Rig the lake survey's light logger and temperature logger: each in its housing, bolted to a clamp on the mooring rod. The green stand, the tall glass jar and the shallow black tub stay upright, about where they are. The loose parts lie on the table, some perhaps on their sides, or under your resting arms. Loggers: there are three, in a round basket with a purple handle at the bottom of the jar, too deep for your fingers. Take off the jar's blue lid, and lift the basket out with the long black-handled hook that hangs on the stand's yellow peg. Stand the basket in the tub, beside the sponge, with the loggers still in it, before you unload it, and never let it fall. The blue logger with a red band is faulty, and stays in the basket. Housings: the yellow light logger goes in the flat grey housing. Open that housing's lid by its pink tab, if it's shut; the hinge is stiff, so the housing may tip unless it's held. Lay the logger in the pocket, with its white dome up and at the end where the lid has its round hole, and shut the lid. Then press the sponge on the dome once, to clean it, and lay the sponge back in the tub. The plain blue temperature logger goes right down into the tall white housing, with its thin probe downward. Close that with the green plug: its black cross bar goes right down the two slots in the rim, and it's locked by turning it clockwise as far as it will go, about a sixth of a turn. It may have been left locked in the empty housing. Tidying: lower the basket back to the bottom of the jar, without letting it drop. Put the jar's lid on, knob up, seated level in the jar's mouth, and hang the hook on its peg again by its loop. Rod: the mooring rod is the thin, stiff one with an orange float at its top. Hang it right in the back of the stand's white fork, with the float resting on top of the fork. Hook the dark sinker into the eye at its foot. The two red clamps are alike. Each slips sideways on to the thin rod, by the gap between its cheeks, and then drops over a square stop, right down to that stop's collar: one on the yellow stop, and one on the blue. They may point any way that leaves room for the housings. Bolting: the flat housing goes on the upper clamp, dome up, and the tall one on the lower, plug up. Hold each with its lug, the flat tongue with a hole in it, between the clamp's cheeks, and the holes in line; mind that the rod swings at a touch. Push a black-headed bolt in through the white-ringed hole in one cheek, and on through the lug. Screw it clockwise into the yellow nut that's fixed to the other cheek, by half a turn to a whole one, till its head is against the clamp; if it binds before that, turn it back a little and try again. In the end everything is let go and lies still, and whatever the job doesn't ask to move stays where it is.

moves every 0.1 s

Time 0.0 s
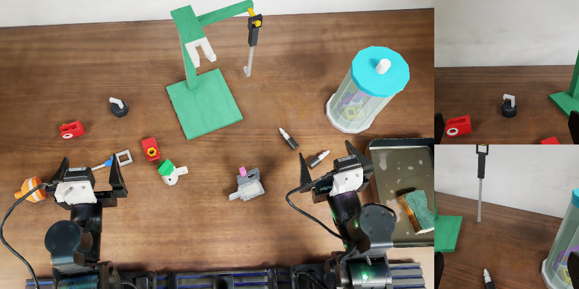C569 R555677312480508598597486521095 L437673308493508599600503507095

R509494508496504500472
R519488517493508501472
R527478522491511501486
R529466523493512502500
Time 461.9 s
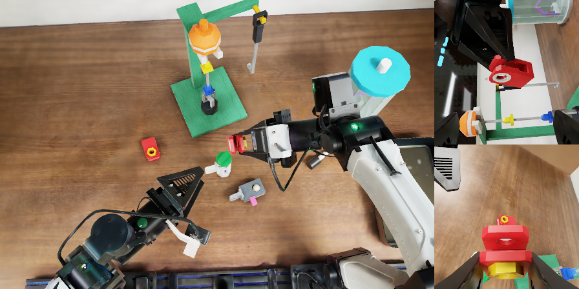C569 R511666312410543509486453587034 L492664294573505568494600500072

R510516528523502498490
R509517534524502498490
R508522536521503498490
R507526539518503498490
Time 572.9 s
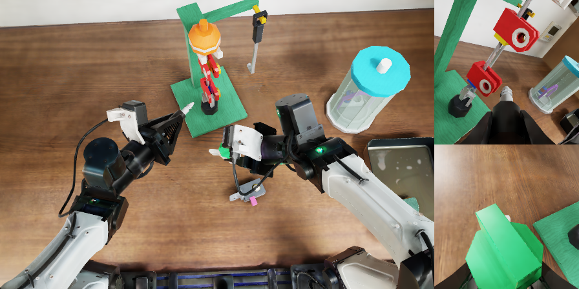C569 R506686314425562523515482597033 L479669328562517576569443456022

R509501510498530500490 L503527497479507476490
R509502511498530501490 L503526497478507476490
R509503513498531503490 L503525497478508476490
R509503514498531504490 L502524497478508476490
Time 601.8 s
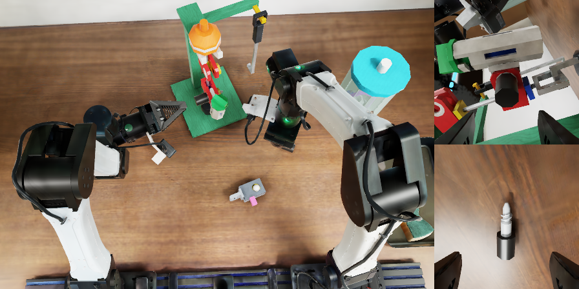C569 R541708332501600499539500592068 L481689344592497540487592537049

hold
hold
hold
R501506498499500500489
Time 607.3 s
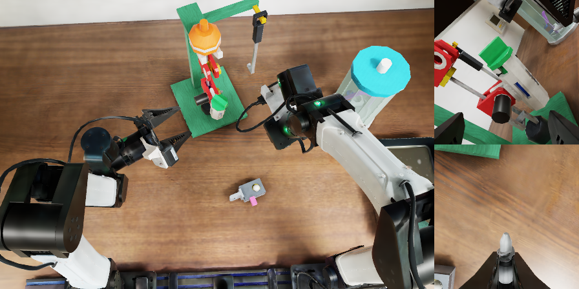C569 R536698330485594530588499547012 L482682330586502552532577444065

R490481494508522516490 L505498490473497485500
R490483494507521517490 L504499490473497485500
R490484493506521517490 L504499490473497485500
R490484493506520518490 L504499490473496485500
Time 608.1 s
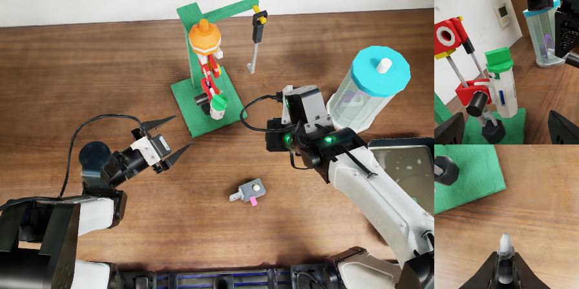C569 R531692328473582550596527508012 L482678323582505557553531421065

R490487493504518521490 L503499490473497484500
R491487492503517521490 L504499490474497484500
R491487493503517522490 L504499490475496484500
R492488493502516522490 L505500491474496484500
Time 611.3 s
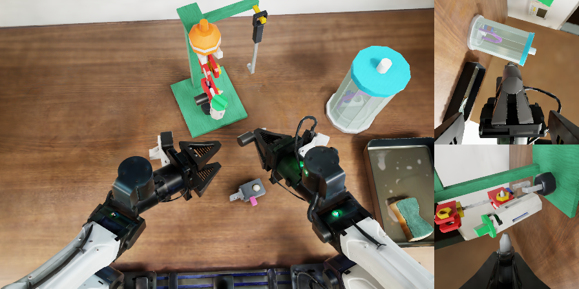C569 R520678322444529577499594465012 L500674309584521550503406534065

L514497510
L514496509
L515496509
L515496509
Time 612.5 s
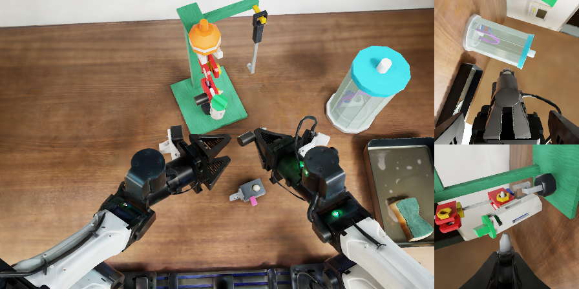C569 R520678322444529578500594465012 L505673313584521550502406535065

L502499501
hold
hold
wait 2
L507506503498499500500
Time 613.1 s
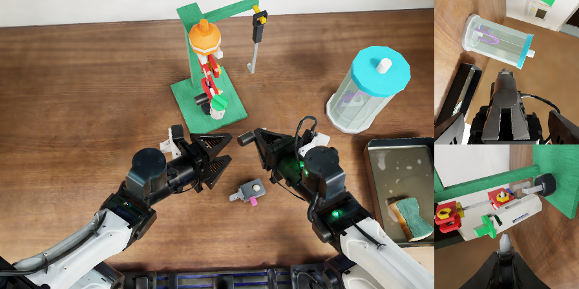C569 R520678322444529578500594465012 L506673313584520550502406535065

L512511507497499501500
L512513508496499501500
L510507509498498500500
L509500508501498499500
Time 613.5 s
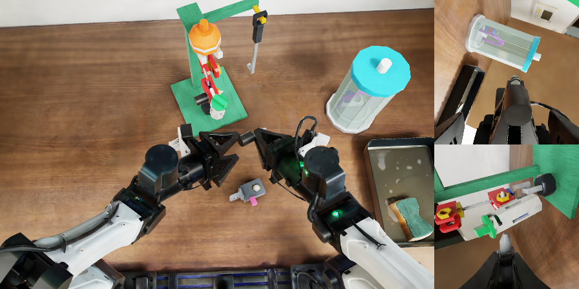C569 R520678322444529578500594465012 L510676315584522550502407538065

L508497507
L505498505501499499500
L504499505
L505500505
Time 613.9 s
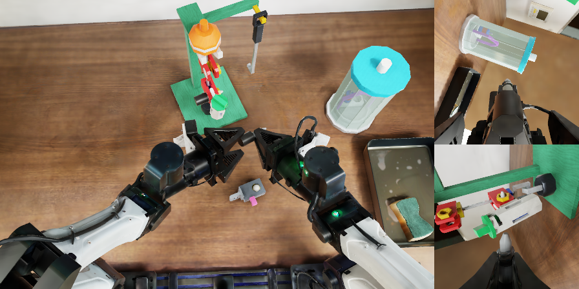C569 R520678322444529578500594465012 L513675317584520551501407536065

L506501505
L507500505501500499500
L505500504
L502502502
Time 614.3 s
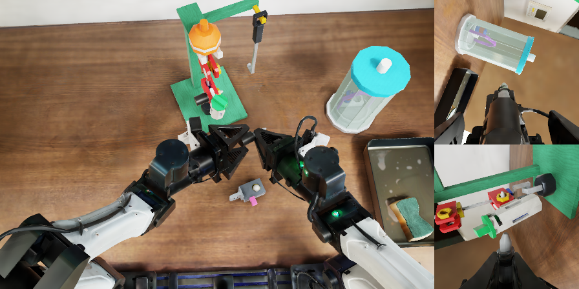C569 R520678322444529578500594465012 L515675318584519551500406535065

hold
hold
hold
L500501500500500500460
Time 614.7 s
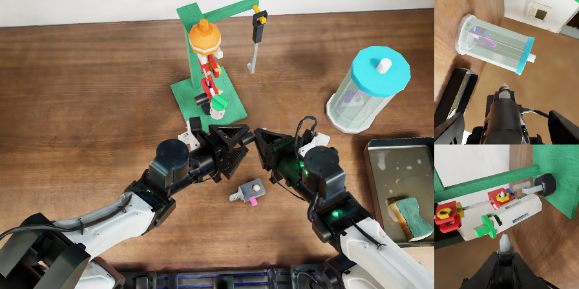C569 R520678322444529578500594465012 L515675319584519551500406535055

L500501500500500500460
L500501500500500500460
L500501500500500500474
L499500500500500500478
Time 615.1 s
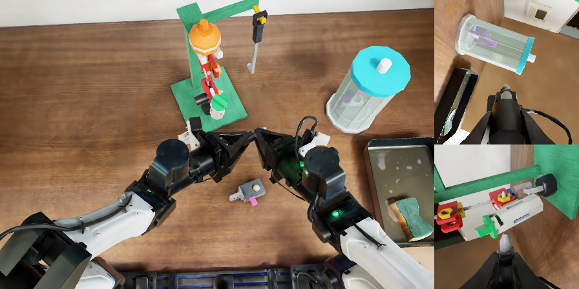C569 R520678322444528578500594466012 L515675319584519551500406535022

L499500500500500500479
L500500499500500500479
L500500499
L499501500
L499500500
L500501499
R500501500499500500520
R500501500499500500520
R500501500500500500515
hold
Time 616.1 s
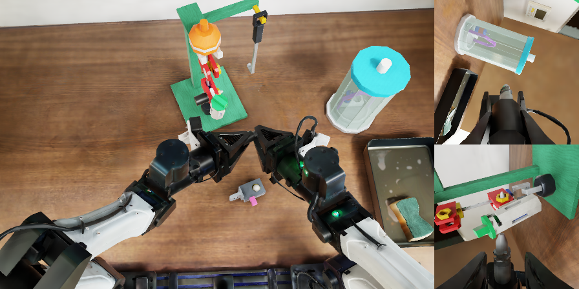C569 R520678322444529578500594465030 L515675319584519551500406535022

hold
hold
hold
hold
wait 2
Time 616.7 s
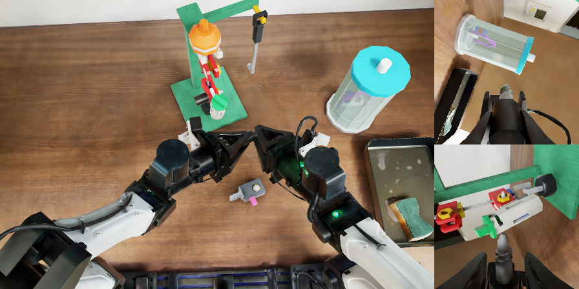C569 R520678322444528578500594466030 L515675319584519551500406535022

R503500500499501500540
R506499501499502500540
R511490494502502501531
R516478486506502503513
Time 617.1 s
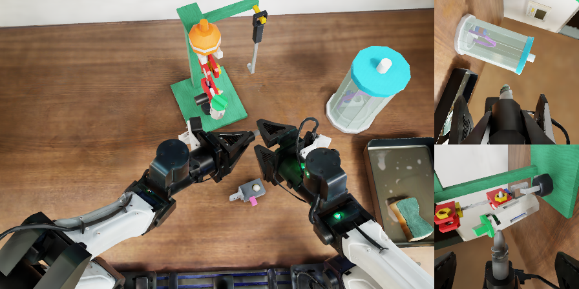C569 R521677321444528578500594466079 L515675319584519551500406535022

R520475480506501503506 L493502500499498501490
R521479477505501502500 L487503500499497501490
R515491481503498493500 L478498498502495502490
R509498486502495485500 L472490497505493503490
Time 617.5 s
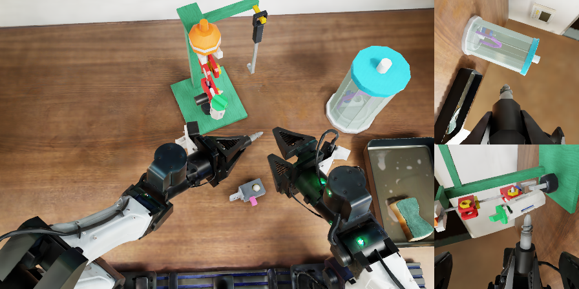C569 R527673313445527579501595468082 L512677317583521552501407537022

R506502491503492480500 L462483499509489504490
R506494494506491480500 L455482500511487506490
R504487497509492483500 L458485501510488507490
R504490496508490481500 L460495500506489510490
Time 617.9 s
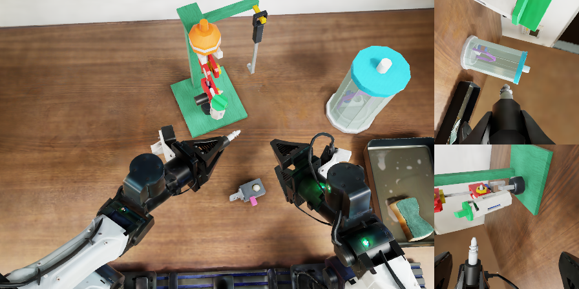C569 R529680309446542573523591465082 L500673315575522562502405531022

R505494495508489479500 L462505498501490513490
R506491496509487477500 L472506499501492511490
R506488498510485477500 L484499502504495506490
R506485500511484478500 L491498504504497503490
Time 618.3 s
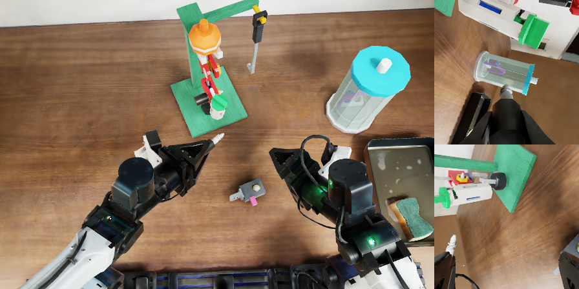C569 R531682306448552567546584471082 L494674314569529566508406532022

R505488501511483478500 L493500503502498502490
R504491500510482478500 L493500503502498502490
R504491501510481478500 L493500503502498502490
R504489502510480479500 L495500502
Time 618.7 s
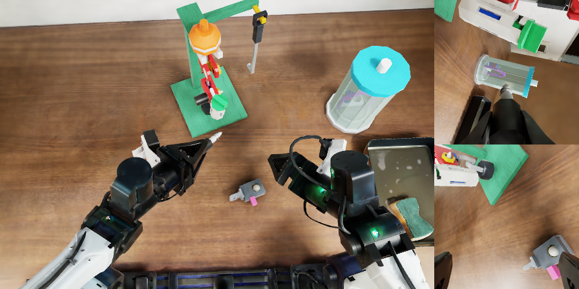C569 R533684304449562560568572483082 L493674314568528567509405531022

R504489503510479480500 L497500501
R503490504510478481500
R503491504510477482500
R502492505509476483500
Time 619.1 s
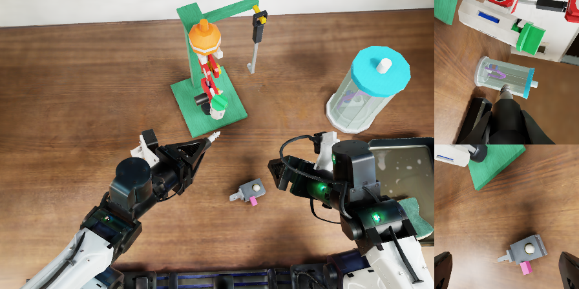C569 R535686304451570551582557500082 L492674314568529568510405530022

R502492505509476483500
R501492506509475485500
R502494506509474486500
R501493507509474487500
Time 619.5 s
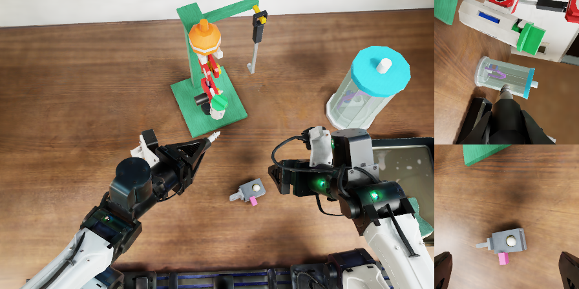C569 R536689303452578540587544521082 L492674314568529568510405530022

R500494507509473488500
R500494508509472490500
R501495508509472491500
R500495508509471493500
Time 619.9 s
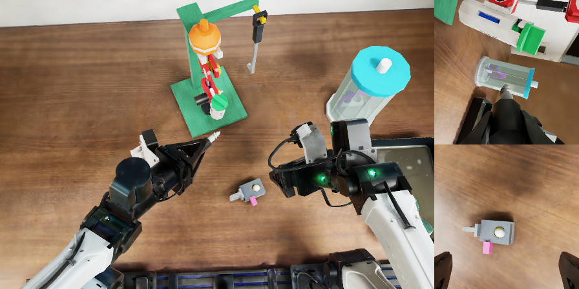C569 R537692304451582529583533545082 L492674314568529568510405530022

R499496508509471494500
R498497509510471495500
R498497509510470497500
R498498509509470498500
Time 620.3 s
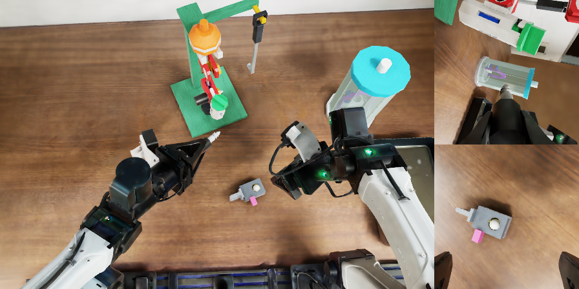C569 R537695304450585517569527567082 L492674314568529568510405530022

R497498509509470499500
R496499509510471501500
R496500509510471502500
R496501508510471504500
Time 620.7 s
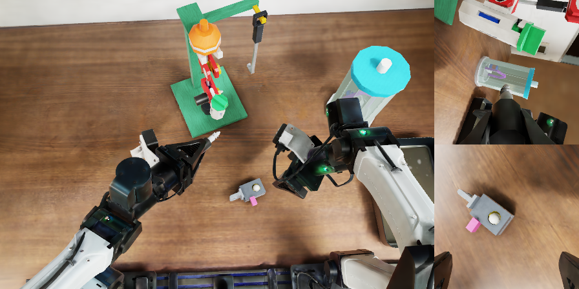C569 R537698305447585506547523585082 L492674314568529568510405530022

R496502508510471505500
R496502508511471506500
R495503508511472507500
R494504507511472508500
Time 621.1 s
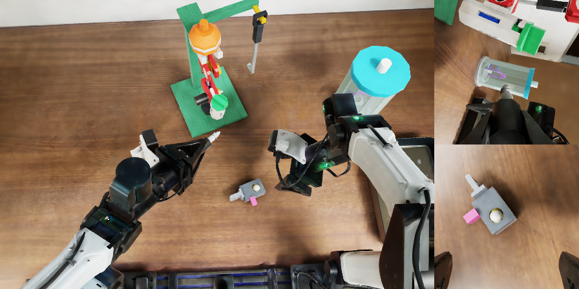C569 R536703306444583495520519596082 L492674314568529568510405530022

R494505506511473509500
R494506506511473511500
R494507506511474512500
R493507506510475512500
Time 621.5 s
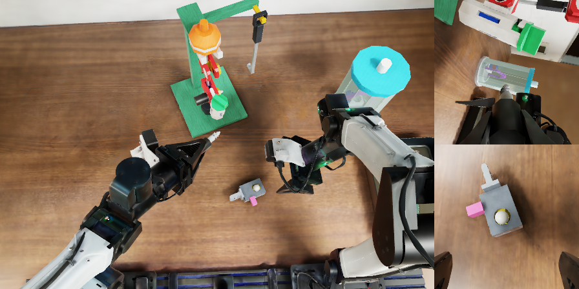C569 R534708305440579485492514599082 L492674314568529568510405530022

R493505505510478512500
R493503505509482511500
R493501505508485510500
R494501505507488509500
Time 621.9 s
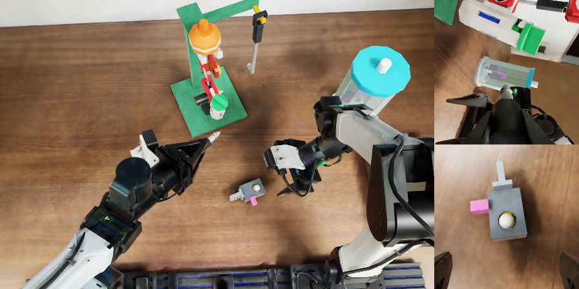C569 R533711305438575478473506596082 L492674314568529568510405530022

R495501506506490508500
R495502505505490508500
R495500506504493507500
R495498506503496505500
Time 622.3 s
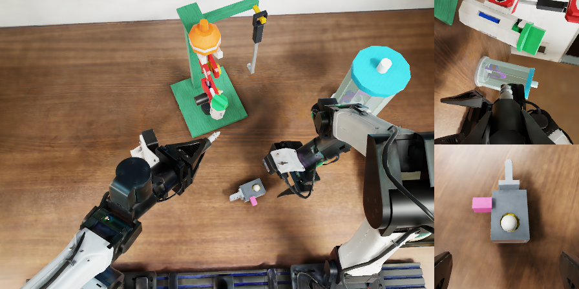C569 R532713304436573475464501593082 L492674314568529568510405530022

R495497506502498504500
R496496506501499503500
R496496506501500503500
R496496506501500503500
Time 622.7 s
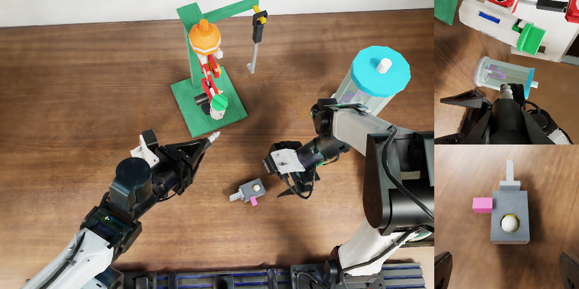C569 R532713304436573475463500593082 L492674314568529568510405530022

R496496506501500503500
R497497505
R498498503
R499499501
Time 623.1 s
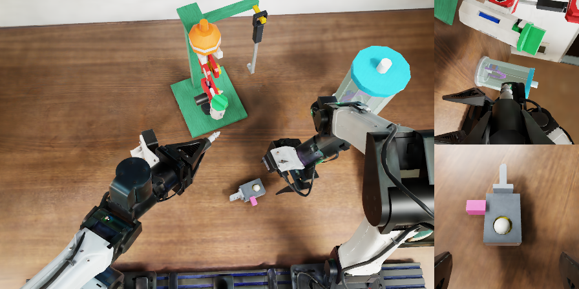C569 R531712306434572476463498593082 L492674314568529568510405530022

hold
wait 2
R500502496498500500500
R499503493
R497507490496500499500
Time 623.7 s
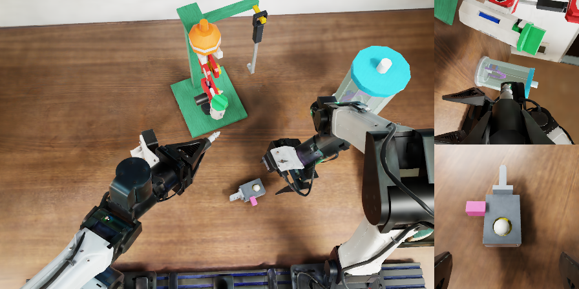C569 R531712306434571475463498593082 L492674314568529568510405530022

R495511486495500499500
R494516486495501499500
R493519486495502499500
R491518487495502499500
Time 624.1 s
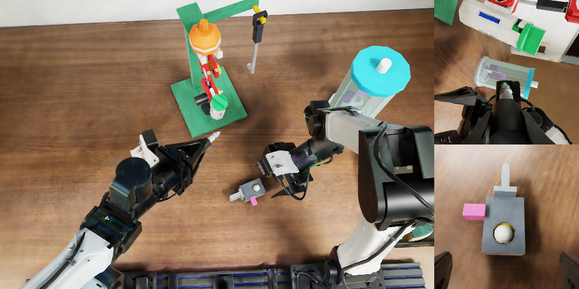C569 R528716304435571474461497592082 L492674314568529568510405530022

R491516486495502499500
R492513487495503498500
R494511490495503499500
R495510492496503499500
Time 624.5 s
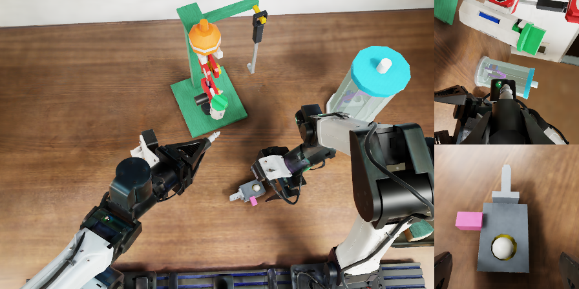C569 R525720303435571474461498592082 L492674314568529568510405530022

R495510493497503499500
R495510493498503499500
R495510493497503499500
R497509492497503499500
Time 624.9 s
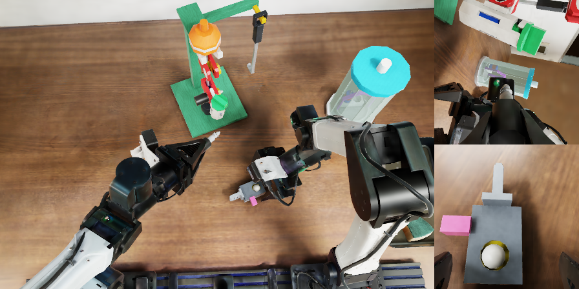C569 R523722304435572476461495592082 L492674314568529568510405530022

R499507492496503499500
R501505491496502499500
R501504492496502499500
R501504492496502499500
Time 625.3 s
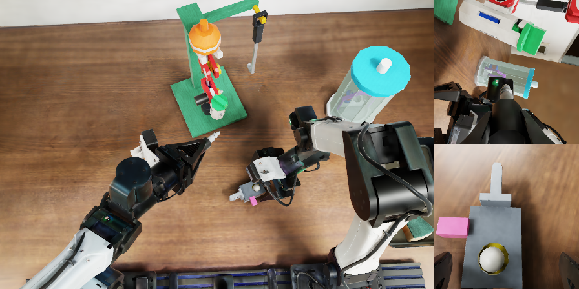C569 R523722304435572476462496592082 L492674314568529568510405530022

R501504492497502499500
R501503493497502499500
R501502496
hold
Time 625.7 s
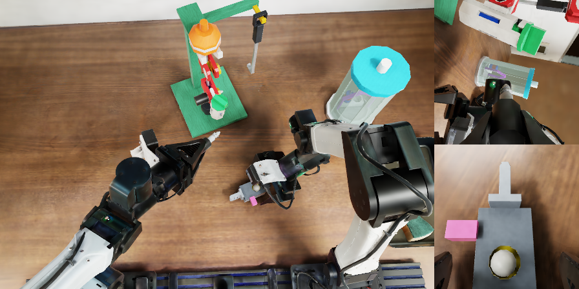C569 R523723302435572475464499593082 L492674314568529568510405530022

hold
R500500500500500500460
R500500500500499500460
R500500500500499500460
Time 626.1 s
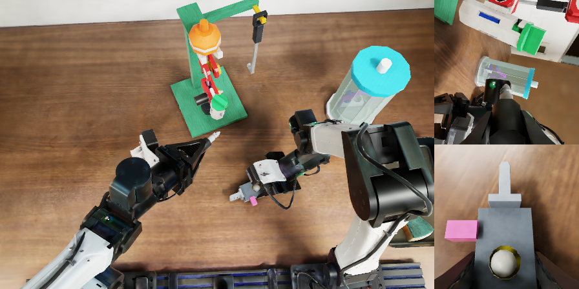C569 R523723302435572475464499593040 L492674314568529568510405530022

R500500501501499501460
R500500501501499501463
R500500501501500500463
R500500501501500500463
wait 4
R499494506503500501490 L495496508499501495490
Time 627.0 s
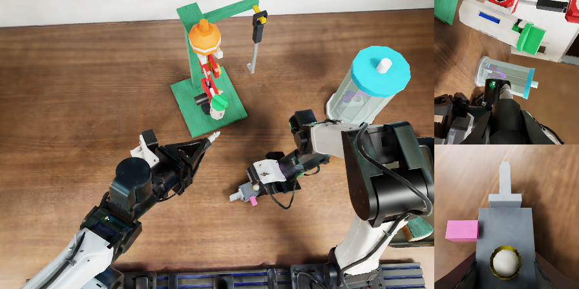C569 R523723302435571475464499593038 L491674315567528569509405530022

R498489512505500501490 L491492516498502489490
R498480514507500501490 L488489524498506484490
R497471517509500502490 L489490525496511481490
R497470517509500502490 L496493516495512485490
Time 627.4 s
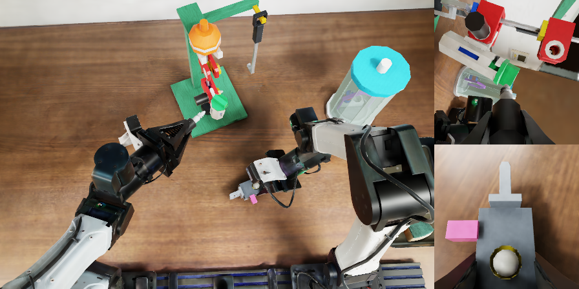C569 R523720303434572477464497593038 L484672325568518571494405530022

R497468516508500502490 L498488516496517485490
R498466512506500501490 L496478522500519484490
R498468511506500501490 L496478521500518487490
R496465512505503496490 L496482518498523489490
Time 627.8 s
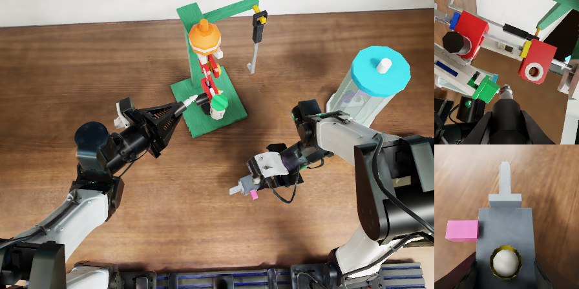C569 R523713304434572478464496593038 L479668334577508563483407533022

R495464509501507489490 L494480520499526489490
R495470509500507489490 L496483516500522492490
R496470511500512486490 L499488510498522494490
R498471509498516483490 L499488509499523496490
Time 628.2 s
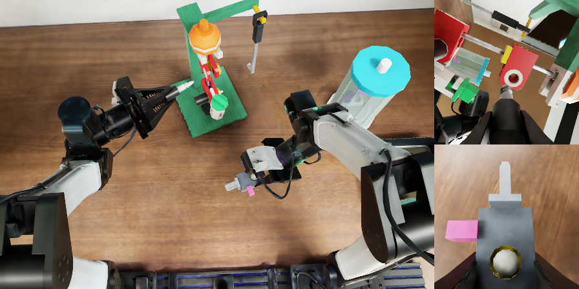C569 R521706304442579478468503595038 L476664341588501548481409537022

R498467509499520482490 L498489508500517497490
R498466512501523482490 L501494501500512499490
R499467513502525483490 L504496496500508499490
R498468514504527484490 L503497500501505500490
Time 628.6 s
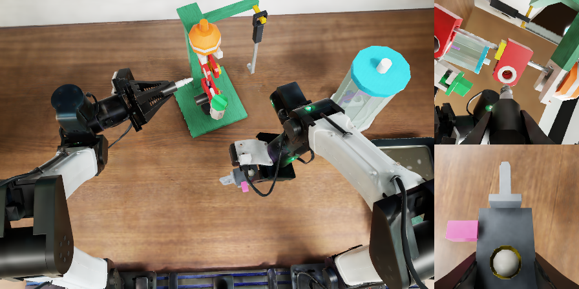C569 R519698304454588486485508599038 L475663342592500540483409539022

R498467516507529487490 L502497502501504500490
R499466516508530489490 L501497503501503500490
R500466516509531492490 L501499502
R499467516509531493490
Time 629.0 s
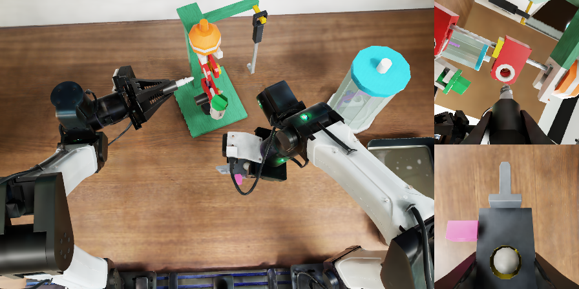C569 R518692306463593500510504599038 L476662342593499537484409539022

R499467516510531496490
R498466518512532499490
R498466519513532501490
R498466519513532503490
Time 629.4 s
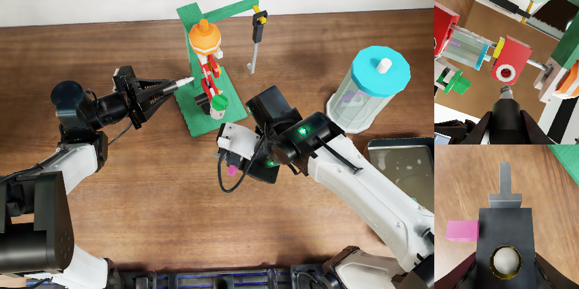C569 R516686308468594516534496594038 L476662343593499537484409539022

R499467519512531505490
R499467519512531507490
R499466518512531509490
R499466518512531510490
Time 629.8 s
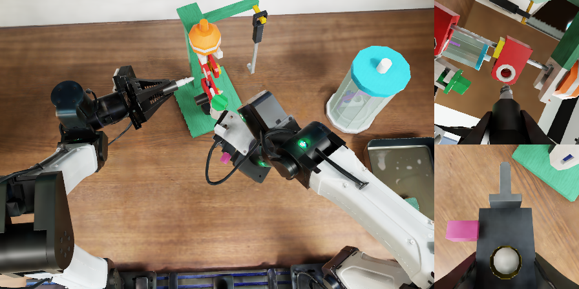C569 R513681311469590532557491582038 L476662343593499537484409539022

R500468517511529510490
R501471517511527510490
R502472516510525510490
R503473515509523510490
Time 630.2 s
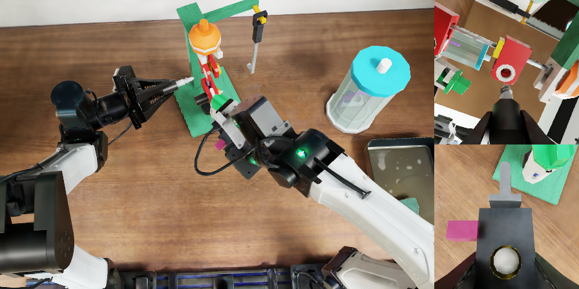C569 R511676315471585544574491567038 L476662343593499537484409539022

R504475513509520510490
R503475513509518510490
R503476511508516509490
R504479510507515508490
